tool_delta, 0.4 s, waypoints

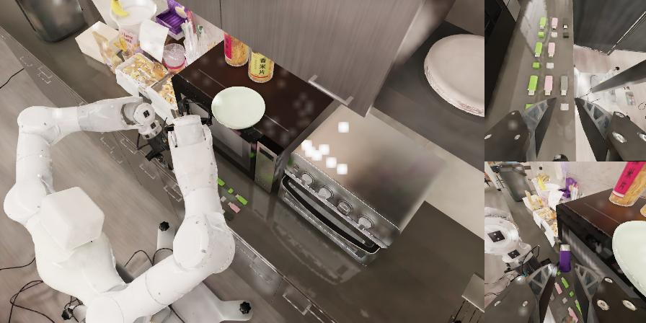R -179 931 714, -15 68 72, 98 -1 22, 18. L -265 1176 680, 37 87 -33, -66 0 -75, 32. Camera 1242, 0 86 51, 100 0 0

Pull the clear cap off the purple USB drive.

R338505523526498478482 L545500533500500500501
